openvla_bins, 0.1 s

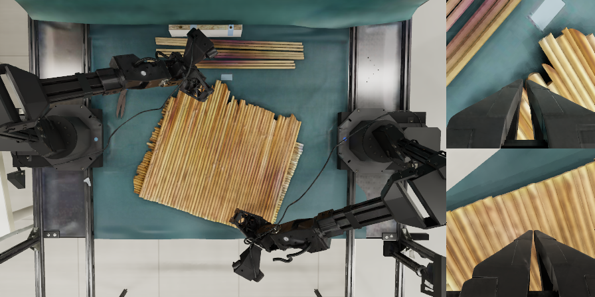R 65 239 795, -34 16 93, -79 -58 -19, 0. L -63 -211 781, 39 -18 90, 66 74 -13, 0. Camera 850, 1 3 -100

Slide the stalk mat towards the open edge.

129 138 132 138 144 121 0 127 125 130 121 112 122 0
